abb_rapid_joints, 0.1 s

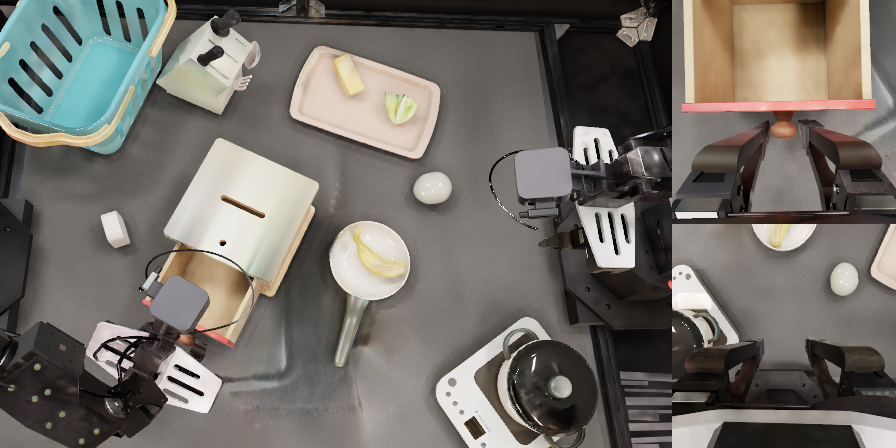R joints 3 -37 44 -3 75 3, 2 -269 190, 1 18 -98, 100 1 1, 37. L joints -36 10 32 32 59 -116, -107 158 54, 39 -19 -90, -46 -89 -1, 24. Camera -183 40 781, 30 -10 -95, -4 -99 10
T_ROB_R: MoveAbsJ [3.4,-37.4,43.5,-2.9,74.6,2.8], vmax, fine, tool0;
T_ROB_R: g_MoveTo 37.5;
T_ROB_L: MoveAbsJ [-36.2,9.8,32.1,32.0,58.7,-116.3], vmax, fine, tool0;
T_ROB_L: g_MoveTo 23.7;

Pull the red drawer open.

T_ROB_R: g_MoveTo 38.5;
T_ROB_L: MoveAbsJ [-36.5,9.7,32.5,31.9,58.3,-116.4], vmax, fine, tool0;
T_ROB_L: g_MoveTo 13.3;
